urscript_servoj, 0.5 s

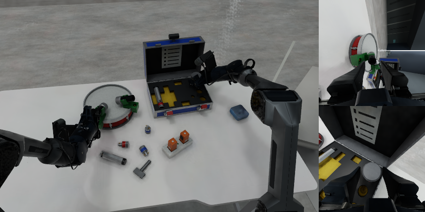R joints -3 134 -102 55 34 -80, 592 -233 80, 62 44 -65, 59 -80 2, 57. L joints -29 99 -29 -26 -43 -74, 380 179 113, 90 -12 -42, 40 -14 90, 41. Camera -107 13 723, 65 -8 -76, -10 -99 2
servoj([-0.0560, 2.3311, -1.7846, 0.9602, 0.5876, -1.3886]) # right
rq_move(109) # right
servoj([-0.5042, 1.7268, -0.5058, -0.4519, -0.7577, -1.2849]) # left
rq_move(150) # left

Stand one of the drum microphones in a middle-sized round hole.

rq_move(107) # right
servoj([-0.4738, 1.7856, -0.5664, -0.4141, -0.7403, -1.3022]) # left
rq_move(151) # left
